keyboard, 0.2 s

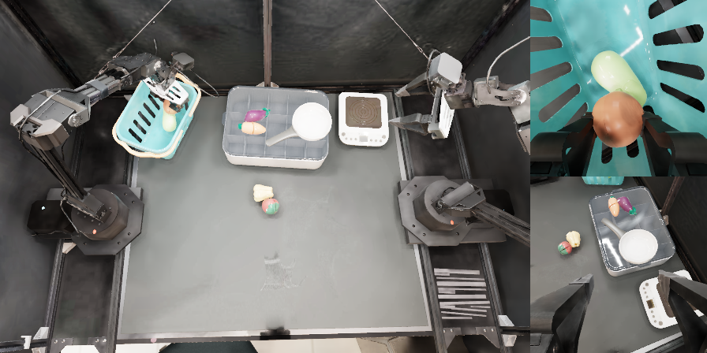R 281 698 416, -74 62 25, 30 -3 95, 71. L -288 1000 604, 2 100 3, -81 -1 59, 46. Camera 1069, 0 94 35, 100 0 0

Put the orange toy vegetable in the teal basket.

L> d1 f3 x5
